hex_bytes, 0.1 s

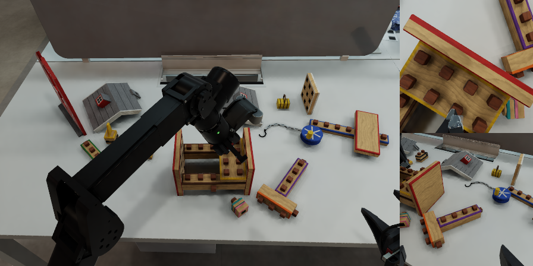R 306 486 234, -42 31 85, 90 1 44, 74. L 50 558 420, 36 91 19, 52 -3 -85, 0. Camera 701, -3 77 64, 100 3 0

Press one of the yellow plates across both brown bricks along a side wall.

8008008008008008002568177FB82D858805768FFF
